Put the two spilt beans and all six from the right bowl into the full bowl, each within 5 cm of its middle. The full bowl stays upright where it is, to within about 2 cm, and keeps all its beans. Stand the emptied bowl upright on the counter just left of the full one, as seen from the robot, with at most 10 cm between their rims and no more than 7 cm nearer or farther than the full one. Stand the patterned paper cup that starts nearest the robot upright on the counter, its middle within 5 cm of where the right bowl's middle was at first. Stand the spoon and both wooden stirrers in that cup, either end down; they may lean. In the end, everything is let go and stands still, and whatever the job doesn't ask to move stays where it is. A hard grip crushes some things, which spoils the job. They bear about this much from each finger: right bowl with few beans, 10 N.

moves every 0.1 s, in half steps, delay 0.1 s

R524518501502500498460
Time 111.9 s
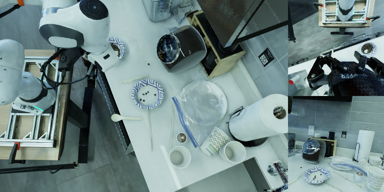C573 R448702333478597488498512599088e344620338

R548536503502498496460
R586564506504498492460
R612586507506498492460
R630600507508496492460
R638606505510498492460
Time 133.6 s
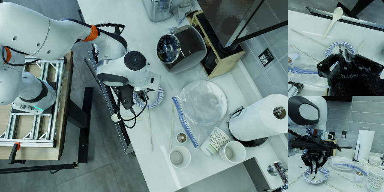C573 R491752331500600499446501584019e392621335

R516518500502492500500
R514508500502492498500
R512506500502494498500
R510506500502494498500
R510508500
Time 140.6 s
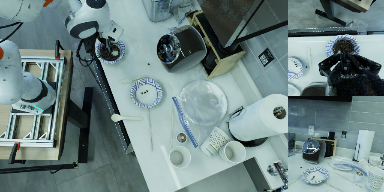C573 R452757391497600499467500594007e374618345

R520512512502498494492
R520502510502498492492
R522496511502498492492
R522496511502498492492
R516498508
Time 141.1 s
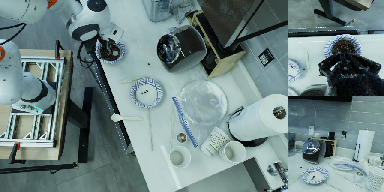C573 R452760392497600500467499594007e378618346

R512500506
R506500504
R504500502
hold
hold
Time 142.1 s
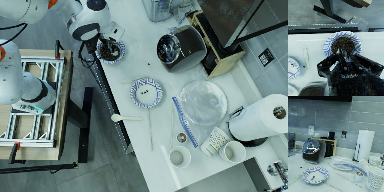C573 R454759393500600500467500594022e378618345

R562434399500512502500
R581452364500516504500
R588470350500516504500
R588482348500514506500
R589490354500512506500
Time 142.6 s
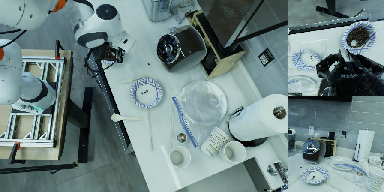C573 R469751374502600500478500598026e377618342

R591496360500512506500
R595498362500512506500
R591500370502510506500
R589500376502510508500
R566508410502506508500
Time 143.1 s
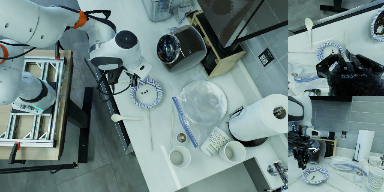C573 R487749347502600500491501600026e386619338

R547516439502502508500
R523516473500496506500
R508510492500494506500
R498502498500494504500
R496496500502494504500
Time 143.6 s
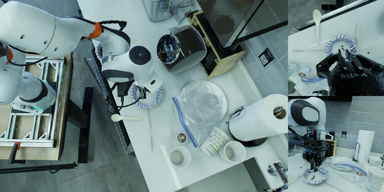C573 R495752336501600500495500600026e395622335

R494492500502494504500
R494492500502494504500
R494494500502496504500
R494496500
R496496502
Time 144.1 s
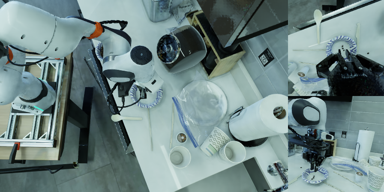C573 R495751336499600499493500600026e395622335

R496498502
R498498504
R498498504
R498498504
hold
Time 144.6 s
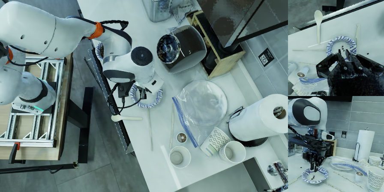C573 R495751336499600500492500600026e395622335

hold
hold
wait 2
R496522500
R492542502
R492548502
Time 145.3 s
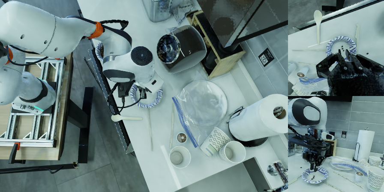C573 R495752336498600500493499600026e395622335

R494556504
R500558502
R502556502
R502550502
R504544502
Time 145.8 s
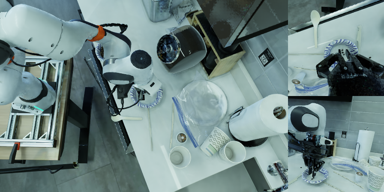C573 R493759337497600501492499600026e398623335

R504538500
R506536500
R506534500
R506532500
R506530500
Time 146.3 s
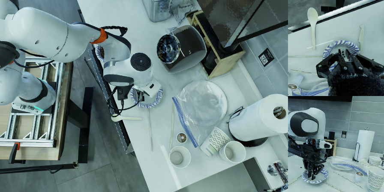C573 R492763337497600501492499600026e401625335

R506526500
R506522500
R506518500
R506516500
R504514500
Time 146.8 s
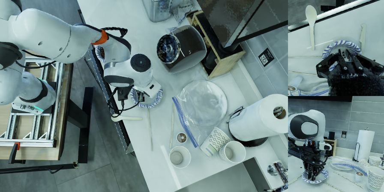C573 R493765337498600501492499600026e402625335

R502510500
R502506498
R500500498
hold
hold
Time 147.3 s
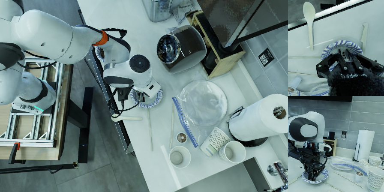C573 R493766337499600501492499600026e403626335

hold
R498500500498500500474
R498500500500500500474
R498500500500500500477
R498500502500500500487
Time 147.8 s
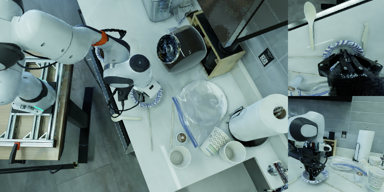C573 R493766337499600500492500600010e403626335

R498500502500500500494
R498500502500500500494
R498466504500500500494
R498432506
R475396535500494500494
R450370565500490502494
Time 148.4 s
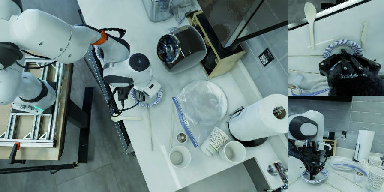C573 R494764337500600500492500600006e401625336

R420382604500484502494
R395408632502480502494
R377442643502480502494
R371466645502480502494
R373484639502480502494
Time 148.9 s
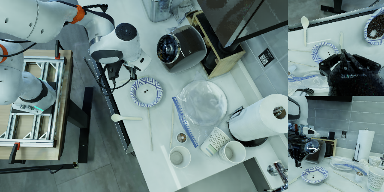C573 R481748359500600500480500598006e383619339

R377496637500478502494
R387506629500478502494
R397514626502480500494
R422532600502486500494
R444546575504490500494
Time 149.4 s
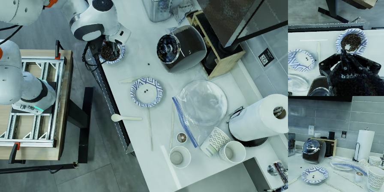C573 R459750385499600498466501594006e373617343

R469556543
R487562524
R500546514
R506526510
R510510508
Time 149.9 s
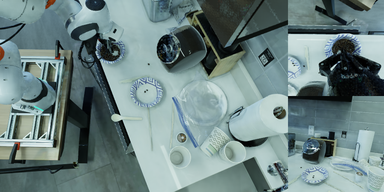C573 R452759392499600500463500593006e376618345

R512498506
R512494506
R512494506
R510494504
R510496504
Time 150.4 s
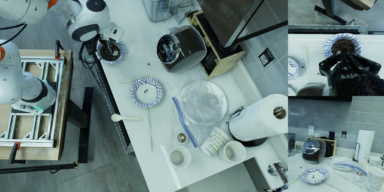C573 R453760393499600500463499593006e378618345

R506498500
hold
hold
hold
hold
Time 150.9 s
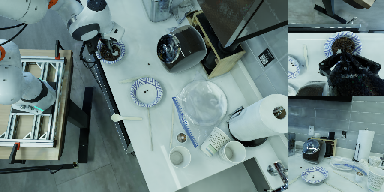C573 R454760393499600501463499593006e378618346

hold
hold
hold
hold
R498500500498500500520
R498500500498500500520
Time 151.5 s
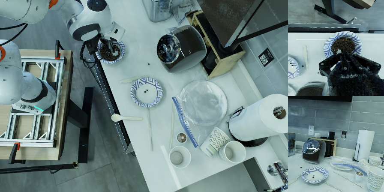C573 R454760393499600500463499593006e378618346

R504470492500500500519
R510440486500500500510
R541432447500494500500
R568434408502484498500
R591452374504478498500
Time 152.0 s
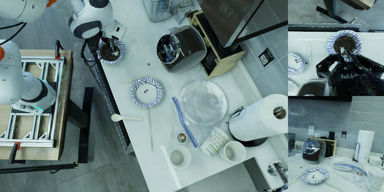C573 R457755390499600498462501592026e377618344

R599472358504476500500
R601486358502474500500
R603492364502472502500
R607498370502472502500
R611500373502472502500
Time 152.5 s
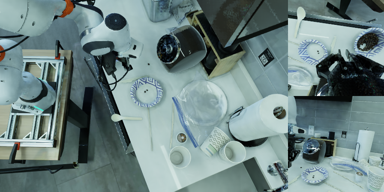C573 R476749363500600499451501587026e379618340

R609504379502472502500
R605504384500472502500
R582514416500478502500
R559522443500482502500
R535520475502486502500
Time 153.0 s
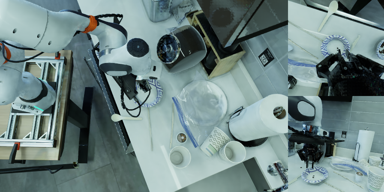C573 R493748340500600499441500581026e391621336

R518514492502490500500
R510504500502492500500
R506500502502494498500
R504498502502494498500
R504498502502494498500
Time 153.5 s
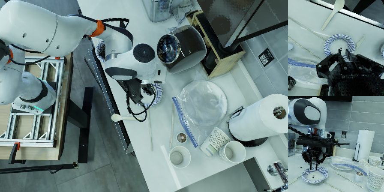C573 R496751338499600499439500579026e396622336

hold
hold
R502500504
R502500506
R502500506
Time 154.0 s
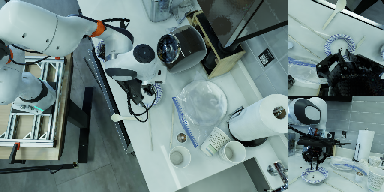C573 R497751338499600499437500577026e396622336

hold
hold
hold
hold
hold
hold
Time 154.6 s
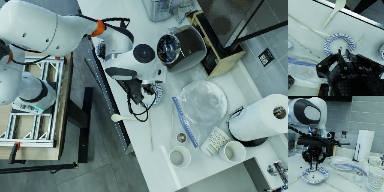C573 R497750338499600500437499577026e396622336

hold
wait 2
R496526500500510500500
R496546502500518500500
R494550502498520502500
R494556502498522502500
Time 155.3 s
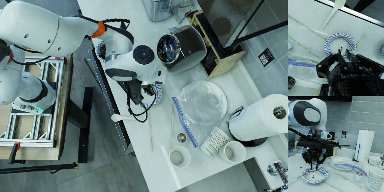C573 R497753338500600500439500579026e397623336

R496550504498520502500
R496544502498520500500
R494538502498518500500
R494532502498516500500
R494522502498514500500
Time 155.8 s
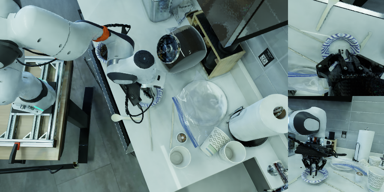C573 R497761339499600501447499585026e402625336

R494520502498510500500
R494520502498508500500
R494520502498506500500
R494520502498506502500
R494520500498506502500
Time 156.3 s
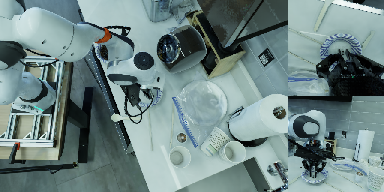C573 R497764339500600501449499586026e404626336

R494514500498506500500
R496510500
R496506502
R494506502
R494506502
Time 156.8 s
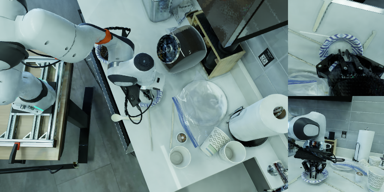C573 R497766339500600501449499586026e405627336

R494504502
R496504500
hold
hold
hold
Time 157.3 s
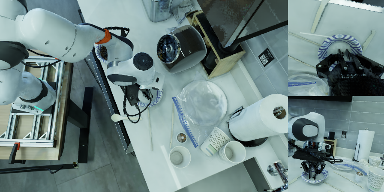C573 R496766339499600500451500587026e405627336

hold
hold
hold
R500500498500500500474
R500500498500500500474
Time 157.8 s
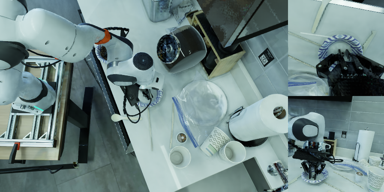C573 R496766339499600500451500587024e405627336

R500500500500500500477
R500500500500500502486
R498500500500500502493
R498500500500500502493
R498466502500500502493
R498434504
R473404535500502502493
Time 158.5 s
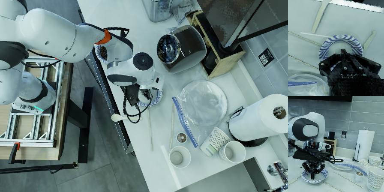C573 R497766339500600500451500587006e404626336

R446382569500506502493
R413404608500508502493
R383436631500510500493
R365468639500512502493
R359484637500514502493
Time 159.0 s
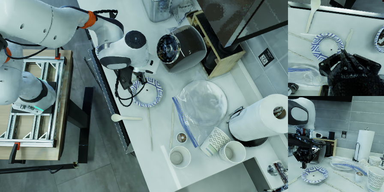C573 R488752355500600500455500589006e391621339

R365488631500514500493
R371488629500514498493
R381488625502516498493
R387490621504516498493
R410510596504514498493
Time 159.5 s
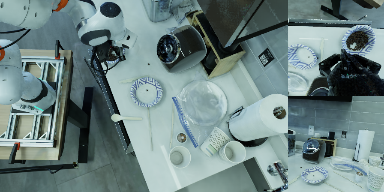C573 R465752381498600498462501592006e378618343

R430530572504510498493
R457546539504508498493
R476554519504506500493
R490542510
R496526506
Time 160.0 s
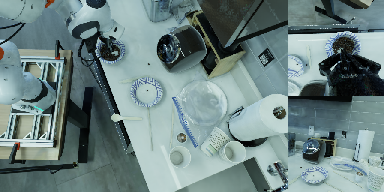C573 R454758392499600499466500594006e376618345

R500512506
R502502504
R504498504
R502498504
R502498504
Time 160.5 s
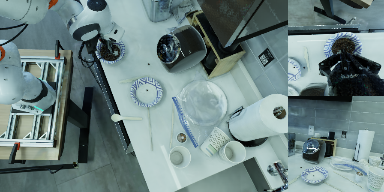C573 R454760393499600500467500594006e379618345

hold
hold
hold
hold
hold
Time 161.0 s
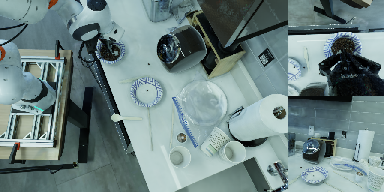C573 R454760393499600500467500594006e379618345

hold
hold
R500498502500498500519
R500498500500498500519
R506470492500498500518
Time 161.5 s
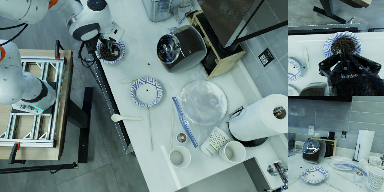C573 R454760393499600500467499594012e378618345

R512440484500498500509
R545436445498502500500
R572440406498506502500
R595460372498508502500
R605482356498508504500
